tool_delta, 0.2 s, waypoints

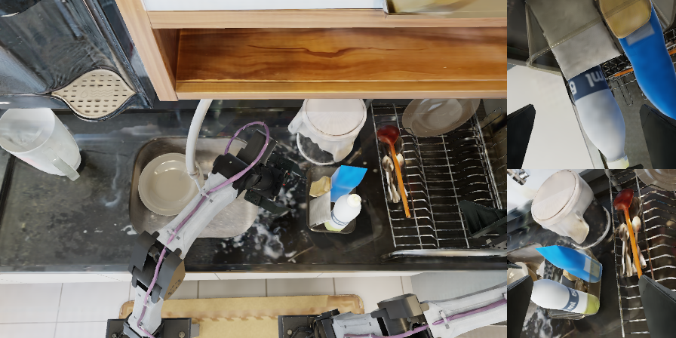R 459 748 209, -16 25 95, 85 53 1, 87. L 103 940 305, 58 81 6, 40 -35 84, 86. Camera 1291, 0 93 36, 100 0 0

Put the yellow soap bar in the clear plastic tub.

done
